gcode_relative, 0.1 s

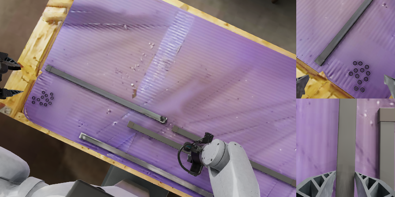R 230 -117 47, 0 27 -96, 100 1 0, 20. L 190 480 179, 29 -39 -87, -80 -60 0, 83. Camera 130 -3 1247, 17 8 -98, 43 -90 0

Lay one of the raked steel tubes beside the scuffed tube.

T1 G91 G1 X-1.3 Y3.1 Z0.0 A0.2 B0.1 C0.1 S0.0
